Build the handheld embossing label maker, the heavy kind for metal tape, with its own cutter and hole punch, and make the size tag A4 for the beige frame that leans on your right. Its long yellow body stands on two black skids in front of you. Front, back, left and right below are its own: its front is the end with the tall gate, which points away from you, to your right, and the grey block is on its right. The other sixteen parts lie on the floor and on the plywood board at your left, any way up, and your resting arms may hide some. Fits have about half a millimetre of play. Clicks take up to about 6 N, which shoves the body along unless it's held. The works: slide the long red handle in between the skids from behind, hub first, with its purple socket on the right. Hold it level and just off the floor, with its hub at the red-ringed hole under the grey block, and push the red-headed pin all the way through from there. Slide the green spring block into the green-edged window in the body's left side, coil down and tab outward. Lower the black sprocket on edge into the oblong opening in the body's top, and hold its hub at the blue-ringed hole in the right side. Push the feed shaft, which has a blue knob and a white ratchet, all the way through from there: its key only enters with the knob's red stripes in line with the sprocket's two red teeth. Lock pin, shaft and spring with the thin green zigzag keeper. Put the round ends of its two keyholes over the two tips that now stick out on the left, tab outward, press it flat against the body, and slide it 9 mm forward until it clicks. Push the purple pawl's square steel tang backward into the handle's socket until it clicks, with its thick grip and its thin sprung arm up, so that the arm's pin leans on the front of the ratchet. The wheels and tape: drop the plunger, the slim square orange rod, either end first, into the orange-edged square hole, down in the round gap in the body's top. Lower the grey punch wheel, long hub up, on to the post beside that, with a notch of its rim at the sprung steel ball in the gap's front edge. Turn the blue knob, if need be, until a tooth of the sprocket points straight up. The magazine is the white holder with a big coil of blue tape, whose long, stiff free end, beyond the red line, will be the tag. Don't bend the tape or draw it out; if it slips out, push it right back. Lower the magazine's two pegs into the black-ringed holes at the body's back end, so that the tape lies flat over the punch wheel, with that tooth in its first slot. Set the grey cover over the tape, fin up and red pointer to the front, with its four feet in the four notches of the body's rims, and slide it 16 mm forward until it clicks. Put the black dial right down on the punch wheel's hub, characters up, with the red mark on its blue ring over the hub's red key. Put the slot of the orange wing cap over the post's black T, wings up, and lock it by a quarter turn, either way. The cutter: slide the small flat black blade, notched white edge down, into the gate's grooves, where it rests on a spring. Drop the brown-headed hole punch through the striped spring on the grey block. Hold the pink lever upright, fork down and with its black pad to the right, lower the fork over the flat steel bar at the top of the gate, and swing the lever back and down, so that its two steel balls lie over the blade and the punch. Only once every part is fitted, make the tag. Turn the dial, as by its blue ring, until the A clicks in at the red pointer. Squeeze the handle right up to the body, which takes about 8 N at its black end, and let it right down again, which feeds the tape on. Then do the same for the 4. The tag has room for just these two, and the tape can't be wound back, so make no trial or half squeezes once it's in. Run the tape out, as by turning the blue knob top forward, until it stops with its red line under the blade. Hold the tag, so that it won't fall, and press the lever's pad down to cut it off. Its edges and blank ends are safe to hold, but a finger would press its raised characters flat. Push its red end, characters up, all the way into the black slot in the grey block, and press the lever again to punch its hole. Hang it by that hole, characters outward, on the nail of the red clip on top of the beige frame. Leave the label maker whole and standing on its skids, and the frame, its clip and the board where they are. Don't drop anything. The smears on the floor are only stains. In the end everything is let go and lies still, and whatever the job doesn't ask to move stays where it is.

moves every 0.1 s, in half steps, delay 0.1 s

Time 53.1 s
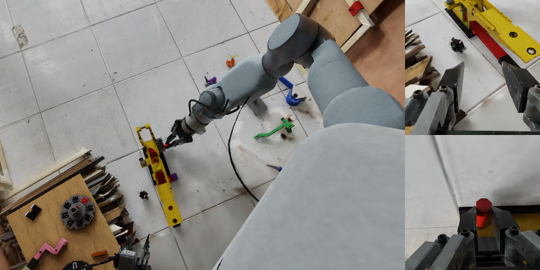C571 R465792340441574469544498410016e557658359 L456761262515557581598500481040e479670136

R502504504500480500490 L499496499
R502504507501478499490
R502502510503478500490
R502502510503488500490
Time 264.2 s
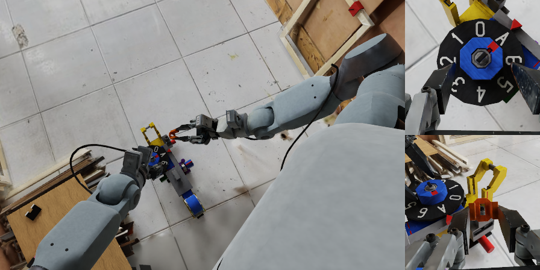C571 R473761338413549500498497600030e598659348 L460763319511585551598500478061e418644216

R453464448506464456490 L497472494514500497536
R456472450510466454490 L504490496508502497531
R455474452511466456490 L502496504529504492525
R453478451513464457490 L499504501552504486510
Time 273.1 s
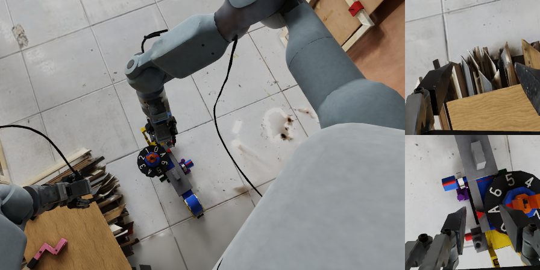C571 R479758329505592460404494474037e539629366 L414756293527592528521522405066e413627209

R630518504493534496500e639504521 L428500457488536557500
R630518507496534496500e640502511 L428500457489536558500
R623518503500532497500 L428508454492536558500
R622518507506532497500 L428514454496536557500
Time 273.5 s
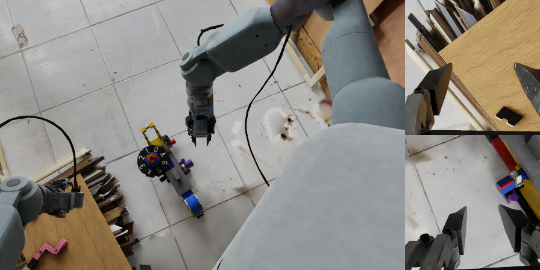C571 R502762332497591458400495496037e564629370 L397756285494598519491518402065e412619211

R626518506508532494500 L428524449499536557500
R629520506511530494500 L426532447500536558500
R626522506514526494500e608484473 L425540443502536557500
R627522504515526492500e601484466 L427548440503536555500
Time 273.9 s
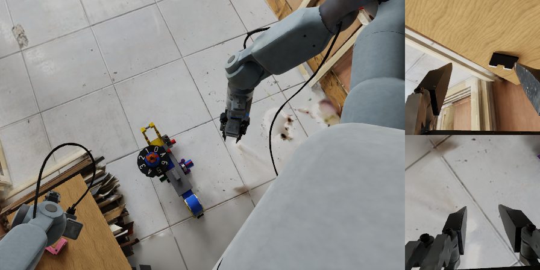C571 R531767336492595469402498521037e589624366 L376759277454584529456507410065e412619211

R623522506520522494500 L462536456501520531500
R621522509522518494500 L492522473496504507500
R625522505524516489500
R629524506525514488500 Le500506489
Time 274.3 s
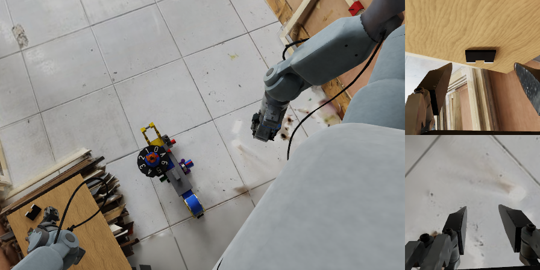C571 R556771340493599488406498534037e604620360 L371764272446577534448501415065e412624211

R626526506527510489500 Le500506486
R630526507528508488500
R630526507528502488500 L501504496
R630528507526496486500 L500504497
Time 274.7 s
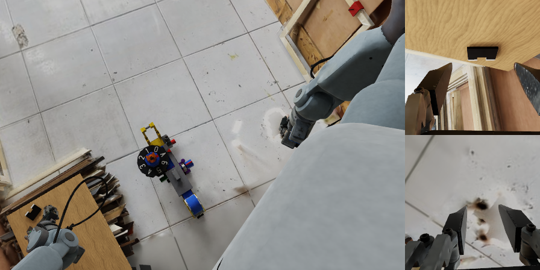C571 R581776344500600510408496539037e608619358 L371763272446577534448501415065e412624210

R632530509528492485500 L501504496
R631530513529490484500
R635530511529490481500e494556495
R635530517522488485500e537546469
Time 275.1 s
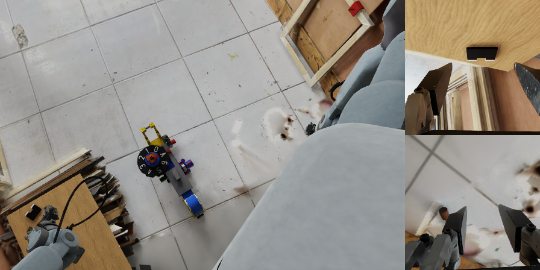C571 R606782347509595531405498532037e607625357 L371764272446577534448501415065e412624210

R581520510512494493500 Le500506489
R538506509512500493500 Le500506486
R506500505510500495500e558500456
R501498501508502497500e541500468
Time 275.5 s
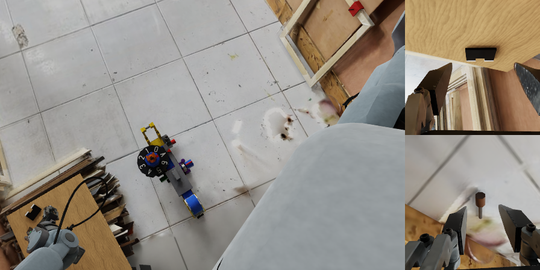C571 R615784348511593536404500528037e614629352 L371764272446577533448500415065e412625209

R506496500507502498500e522498482
R506498500e500498500
Re489500509
Re488500510
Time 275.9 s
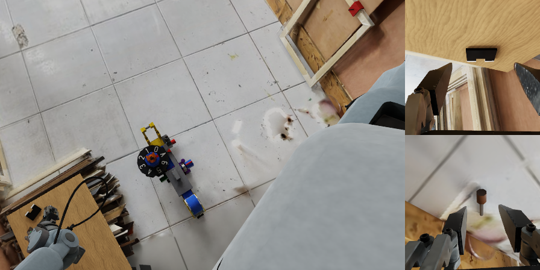C571 R617784348511592537404500529037e619630348 L371764272446577533448500415065e412626209

Re488500510
Re488500510
Re488500510
Re488500510
Re488500510
R502518507500500500500 L489514506
R505530513 L481526512
R506532517 L478528512500500503500
R508524515 L481522512
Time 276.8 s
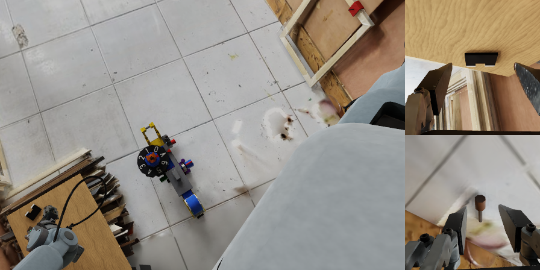C571 R617788350511592537404500529037e619633347 L368768273446577533448500415065e413629210

R505520513 L486518509
R505516510500500500490 L488512507501500501489
R505514510500500500490 L489510506501500501489
R506514508500500500492 L490512507500500500492
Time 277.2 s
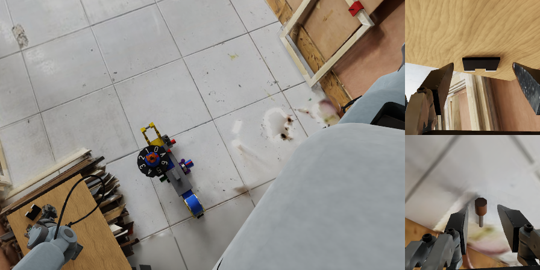C571 R617792351511592537404500529029e620636345 L366771274445577533448499415057e414632212

R504512507e509510487 L490510510
R503512508e511510486 L490510510
R507508504 L492506506
R506504503500500497474 L497504503500500500460
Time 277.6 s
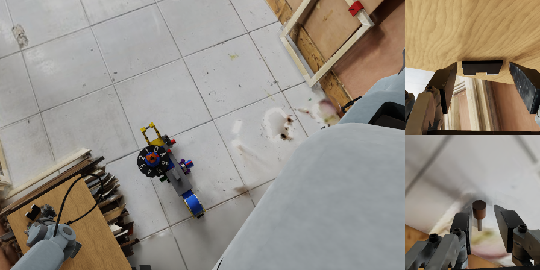C571 R617794353510592537404499529026e621637344 L364773275445577533448499415055e414634213

R504502498500500497474 L500502503500500500460
R501500499500500500484 L501502499500500500460
R501500499500500500488 L501502499500500500460
R501500499500500500488 L501502499500500500460
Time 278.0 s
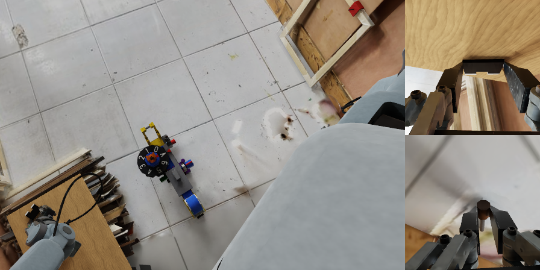C571 R617794353511592537404500529013e621637344 L364773276445577533448499415042e415634213

R503500500500500500488 L501502499500500500460
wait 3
R503494500 L501496499
R503486500 L501488499
R500460500 L500462500
R497440500 L494434503
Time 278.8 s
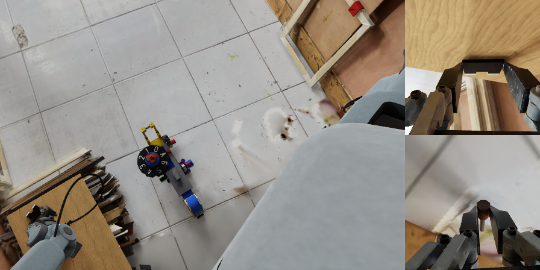C571 R618792353511592537405500530013e621636344 L365772275445577533448499415042e414633213

R497458497 L493448507
R496486493 L499480507
R497500494 L503498503
L499496501
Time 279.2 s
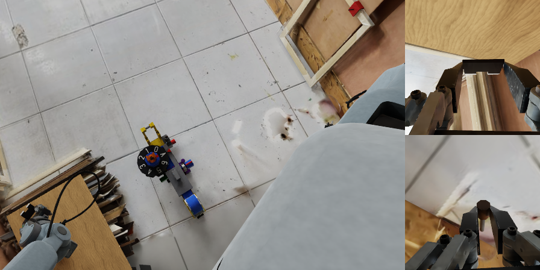C571 R618786353511592537404500530013e620630347 L364765275445577533448500415042e413627211

L499496501
L497496503
L497496503
L497496503
L496496504
L496496504
L497496503
L497496503
L497496503
L497496503
L497496503
L497496503
L497496503
L497498503
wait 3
R445488497483508506490 L532492522516494474490
R391476496468516514490 L565484545531486450490
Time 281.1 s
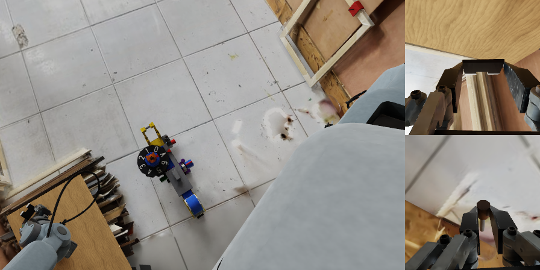C571 R617786351512593534405501531013e620629348 L366765276448578534448503414042e413627209

R350466513467518521490 L571472556539482444490
R356468507467518521490 L576474563541484445490
R359470504467520521490 L575478554539480444490
R359470510467520521490 L577482550539478444490
